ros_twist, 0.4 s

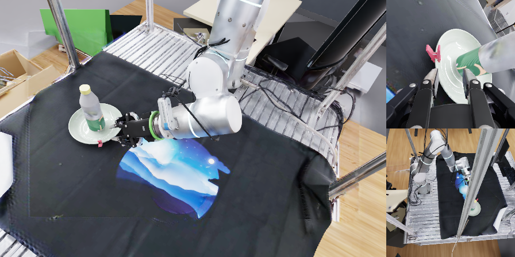R 594 -180 94, 25 -80 -55, -50 -59 63, 30. Camera 919 226 800, -56 -21 -80, -50 86 12

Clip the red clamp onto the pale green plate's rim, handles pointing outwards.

twist: {linear: {x: -0.006, y: 0.028, z: 0.037}, angular: {x: 0.00, y: -0.01, z: 0.01}}
gripper: {position: 0.030}
